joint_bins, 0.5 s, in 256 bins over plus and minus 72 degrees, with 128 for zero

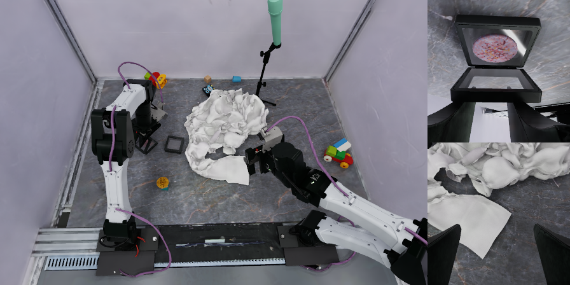R joints 44 50 33 -11 18 9, 243 -130 165, 81 37 -45, 43 -90 1, 86. L joints -5 130 106 -78 -7 31, 363 313 51, -18 15 -97, -60 -80 -1, 35. Camera -144 43 902, 51 -3 -86, -3 -100 2

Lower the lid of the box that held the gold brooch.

128 128 128 128 128 128 255 129 121 115 144 134 130 102
